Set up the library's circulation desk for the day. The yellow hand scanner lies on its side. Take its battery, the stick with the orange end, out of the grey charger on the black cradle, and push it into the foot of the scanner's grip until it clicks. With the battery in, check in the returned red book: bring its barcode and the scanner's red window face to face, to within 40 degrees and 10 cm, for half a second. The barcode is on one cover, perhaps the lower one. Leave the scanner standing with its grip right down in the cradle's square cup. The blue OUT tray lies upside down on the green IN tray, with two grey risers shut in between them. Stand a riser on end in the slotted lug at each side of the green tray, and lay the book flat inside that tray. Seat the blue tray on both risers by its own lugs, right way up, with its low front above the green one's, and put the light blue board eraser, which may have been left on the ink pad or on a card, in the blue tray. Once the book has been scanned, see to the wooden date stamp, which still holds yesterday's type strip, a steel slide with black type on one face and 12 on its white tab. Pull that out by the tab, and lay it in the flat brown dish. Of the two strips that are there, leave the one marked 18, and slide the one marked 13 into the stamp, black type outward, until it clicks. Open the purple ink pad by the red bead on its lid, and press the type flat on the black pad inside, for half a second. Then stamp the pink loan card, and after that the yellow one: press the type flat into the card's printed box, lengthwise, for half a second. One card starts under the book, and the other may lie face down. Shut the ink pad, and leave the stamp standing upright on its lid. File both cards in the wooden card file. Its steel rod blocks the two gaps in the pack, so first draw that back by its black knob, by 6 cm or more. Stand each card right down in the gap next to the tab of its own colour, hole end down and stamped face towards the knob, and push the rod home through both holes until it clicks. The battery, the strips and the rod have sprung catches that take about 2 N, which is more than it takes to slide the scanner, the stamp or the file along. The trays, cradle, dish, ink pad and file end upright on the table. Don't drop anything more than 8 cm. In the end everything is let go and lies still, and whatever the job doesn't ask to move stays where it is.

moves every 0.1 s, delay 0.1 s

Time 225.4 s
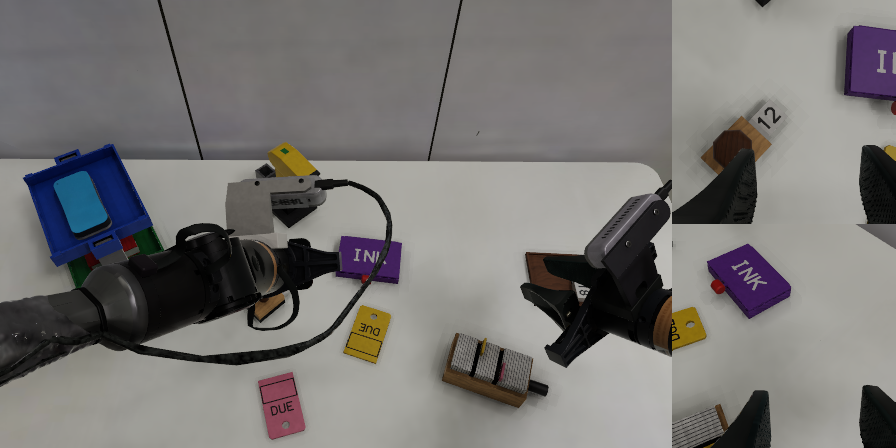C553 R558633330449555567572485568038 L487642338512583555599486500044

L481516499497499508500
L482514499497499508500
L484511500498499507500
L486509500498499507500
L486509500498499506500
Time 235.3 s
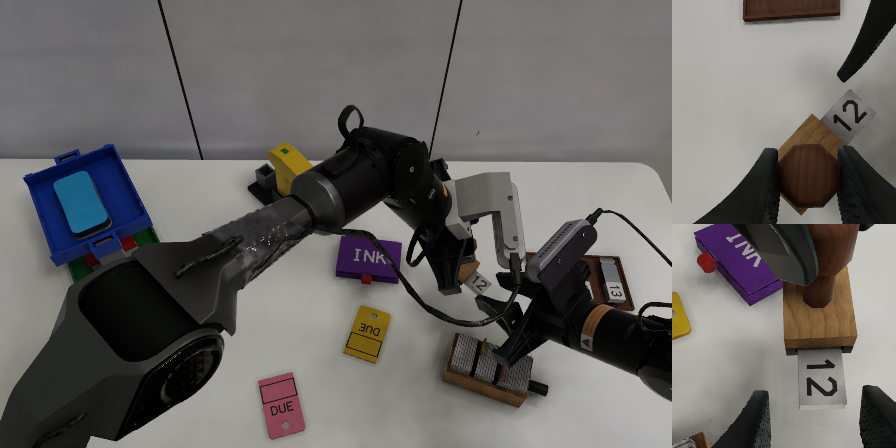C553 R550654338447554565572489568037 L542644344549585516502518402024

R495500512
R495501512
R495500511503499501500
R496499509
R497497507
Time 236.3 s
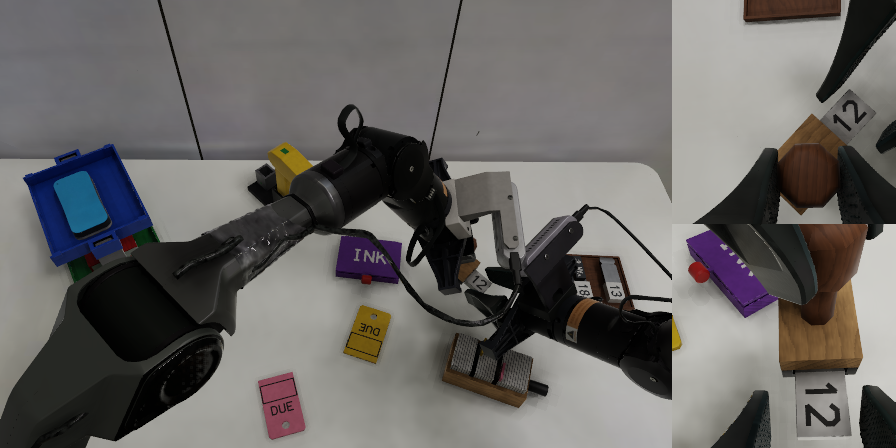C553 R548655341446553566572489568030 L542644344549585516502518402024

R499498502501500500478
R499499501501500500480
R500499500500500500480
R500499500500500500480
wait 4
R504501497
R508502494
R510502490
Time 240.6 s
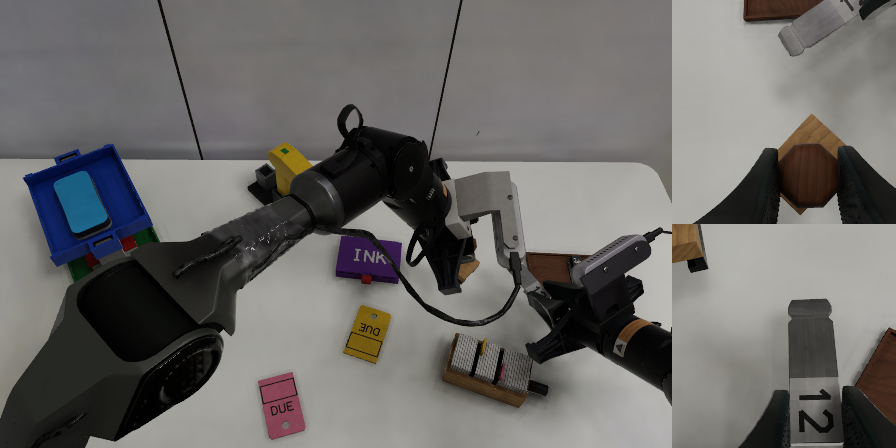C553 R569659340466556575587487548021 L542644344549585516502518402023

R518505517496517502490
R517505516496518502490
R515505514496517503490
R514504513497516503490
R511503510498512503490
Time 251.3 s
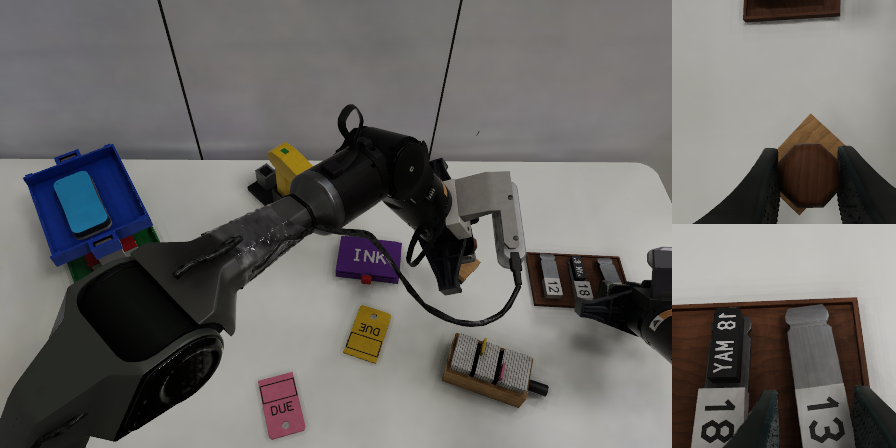C553 R600668347506564576600499493030 L542644344549585516502518402023

hold
R501502500
R502505499
R502504499
R502502500
R502500500
R502499500
R502499500500501499469
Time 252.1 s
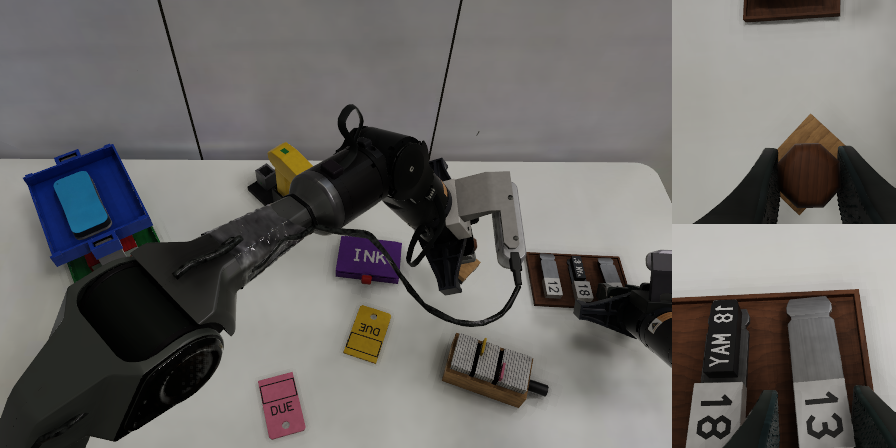C553 R600669347506565576600499493030 L542644344549585516502518402023

R502499500500501499469
R502499500500501499479
R501499500500500499479
R501499500500500499479
hold
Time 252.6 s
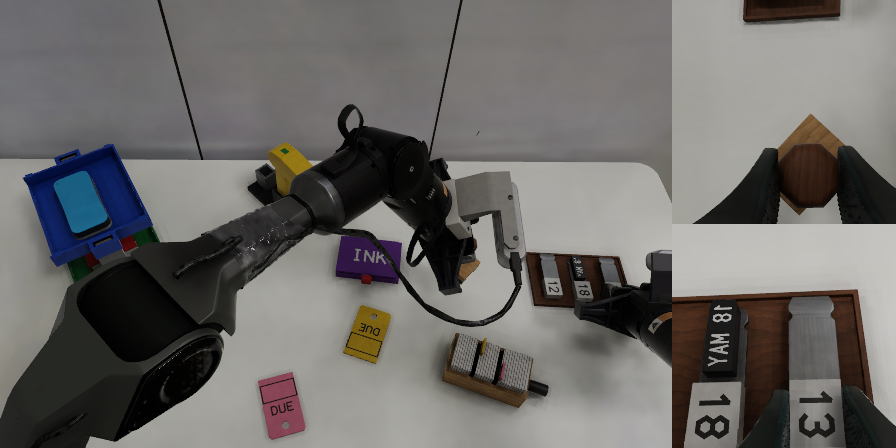C553 R600669347506565576600499493021 L542644344549585516502518402023

hold
hold
hold
hold
R500486499501499499490
R500472497502498498490
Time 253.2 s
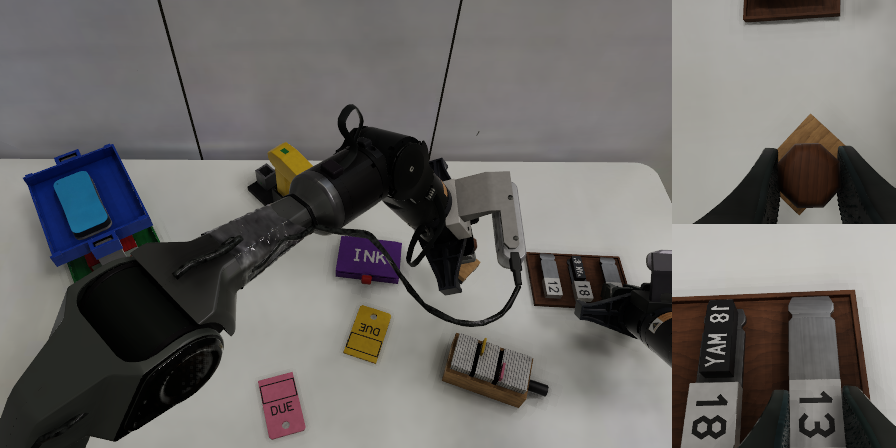C553 R601669347507564576600498493021 L542644344549585516502518402023

R496468492504492494490
R491474485504487491490
R482483482504482490490
R474487484505479490490
R464489488506476493490
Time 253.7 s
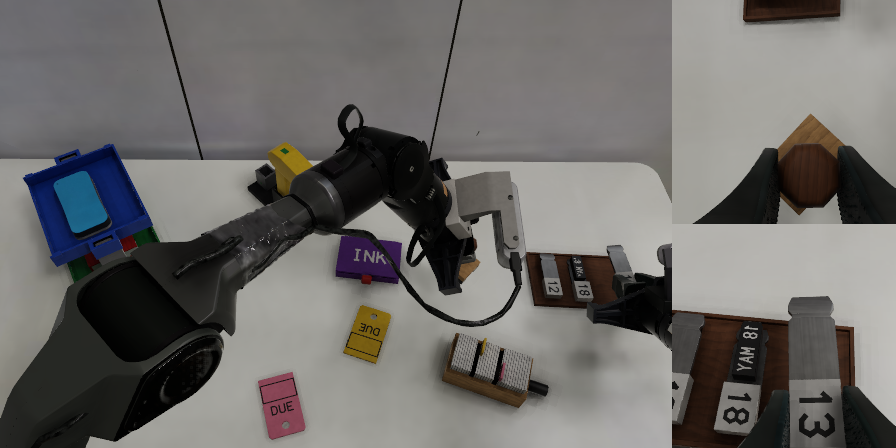C553 R598658344502559581599489506021 L542644344549585516502518402023

R458491490506475495490
R454494490505475497490
R451495489505475498490
R463497491503482500490
R462499490502483501490
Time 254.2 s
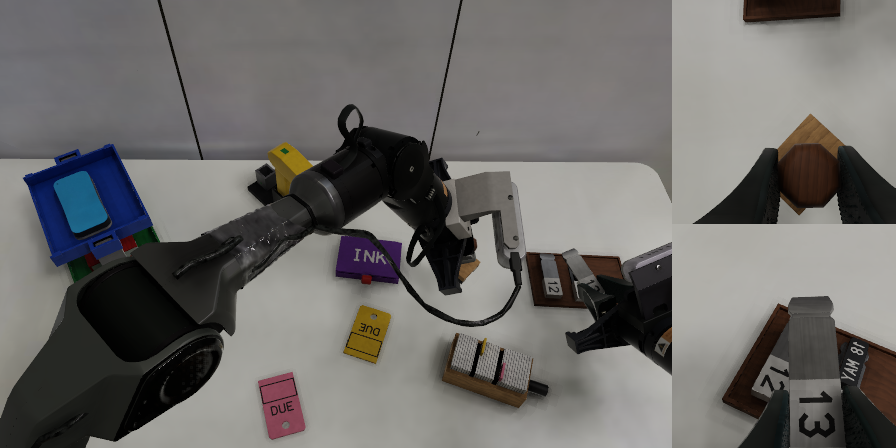C553 R583655340480554582592481535021 L542644344549585516502518402023

R459502489501482502490
R463503489501484503490
R464505487499484503490
R467507486498485503490
R469508486497486504490
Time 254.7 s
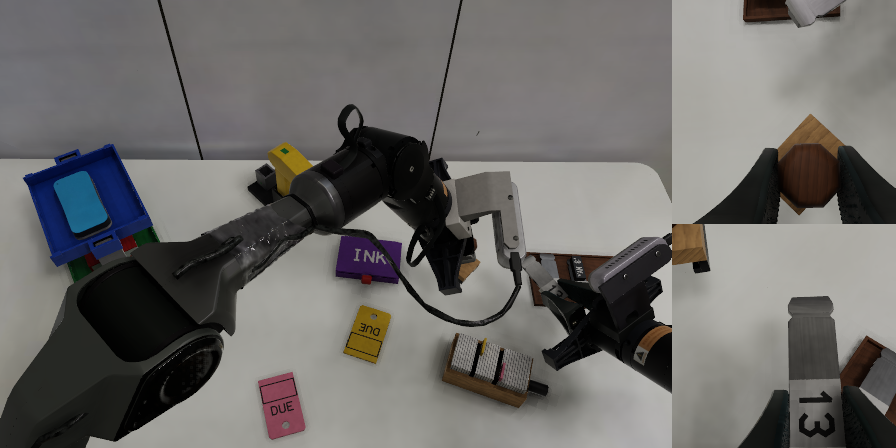C553 R570655337463552577583481553022 L542644344549585516502518402023

R473508487497488504490
R479506490498492504490
R482504494498494504490
R484503496498495503490
R485503497498496503490
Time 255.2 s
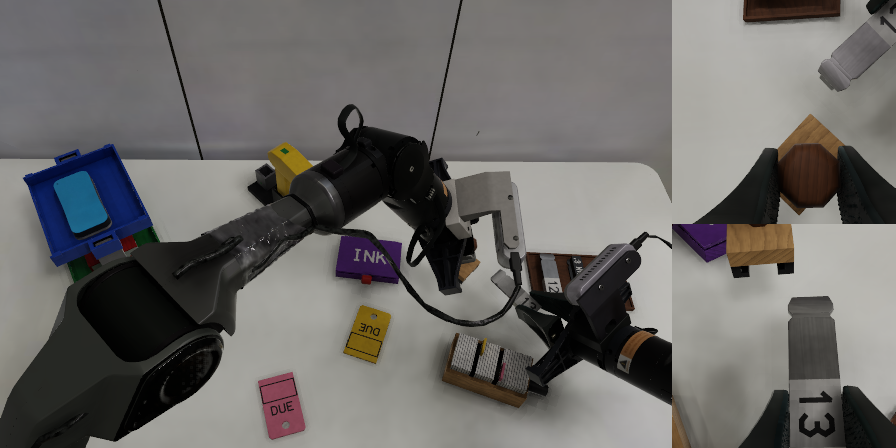C553 R562657334452552571576484563022 L542644344549585516502518402023

R486503498498496503490
R487503499498496503490
R488502500498497503490
R490502499498497502490
R493502498499498502490
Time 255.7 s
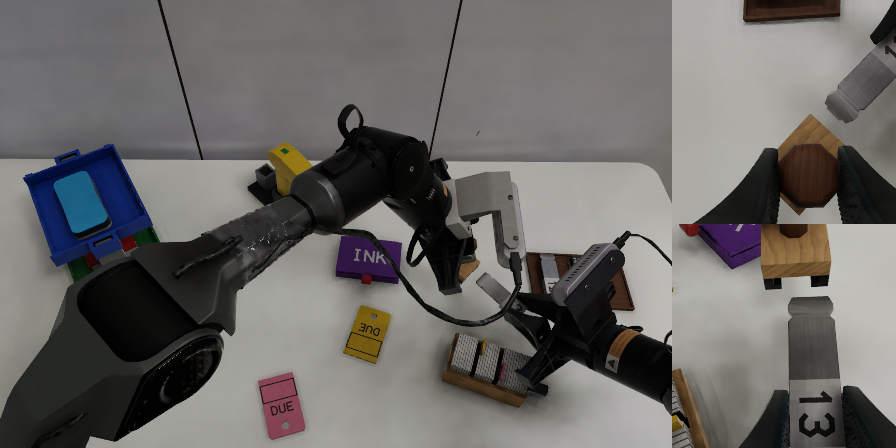C553 R558657334448552568573486567022 L542644344549585516502518402024

R496503498
R496503498
R496502499
R496501499
R498501499
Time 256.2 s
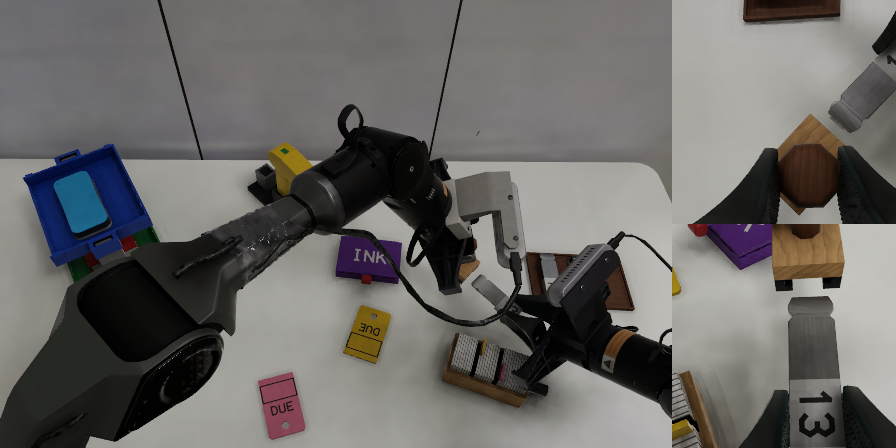C553 R556658333447553567573487568022 L542644344549585516502518402024

hold
hold
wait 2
R499499502499500499490
R498498503
R497498504498500498490
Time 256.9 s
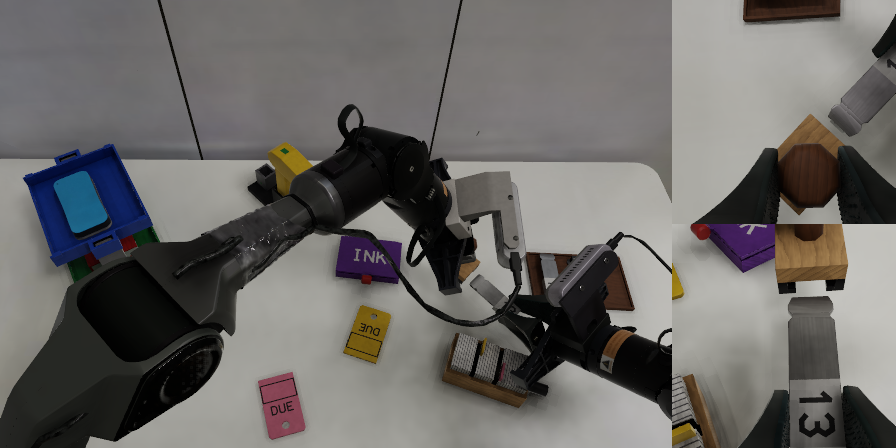C553 R556658334446552567573488568022 L542644344549585516502518402024

R498498505
R498499505
R498499505
R497498506
R496497507
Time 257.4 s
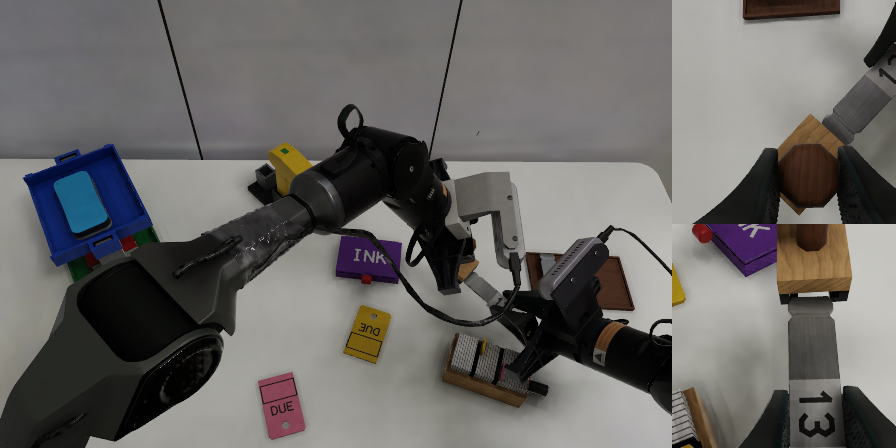C553 R554658335446554565572489569022 L541644344549586516502518402024

R495496507
R495496508 L502499498
R496496506 L503499497
R498496505 L504499497
R499496503 L505499496
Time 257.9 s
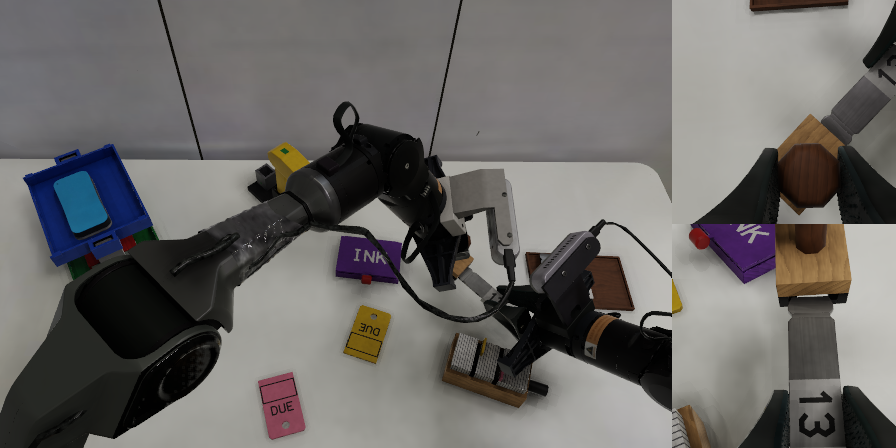C553 R553658336447555565572489568022 L540644346548586517502518402024

R499496503 L505499496
R499496503 L504500496
R499496503 L504499496
R499497503 L504500496
R499497503 L504500496
R500500500500500500490 L503500496
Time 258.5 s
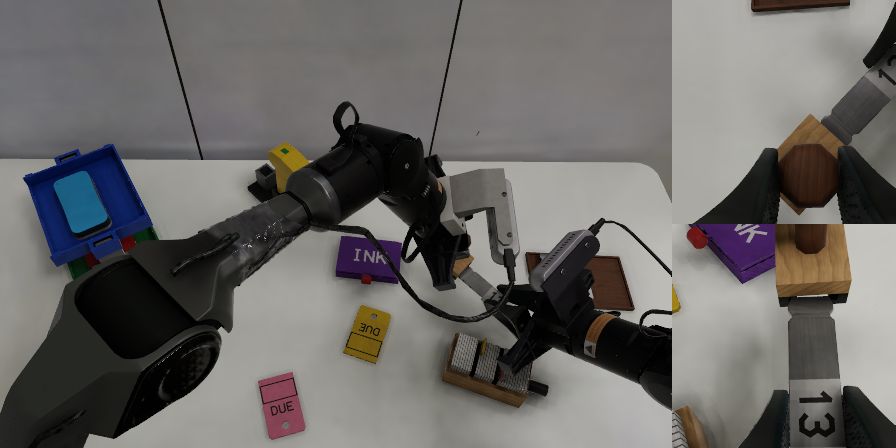C553 R553658337448555565572488568022 L540644346548586518502519402024

L503500496
L503500496
L503500496
R504500498 L502500496
R507500495501500500490 L502500496
R507500495 L502500497
R505500496 L501500497
R504499499
